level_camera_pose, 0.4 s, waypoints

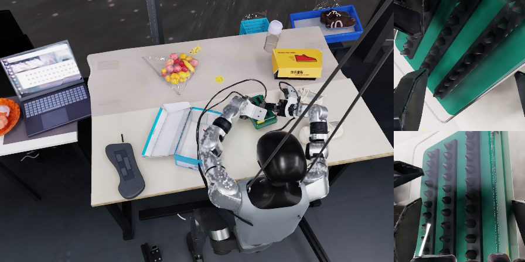R 292 1013 783, -67 52 53, 72 62 31, 64. L 219 1018 775, 42 78 46, -41 62 -67, 59. Camera 1088, 0 84 55, 100 0 0
R573753446433552553572562531064 L555755444542578546459562433059

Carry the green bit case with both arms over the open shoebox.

R560739447427546551564570530062 L548739447545576547458565436058
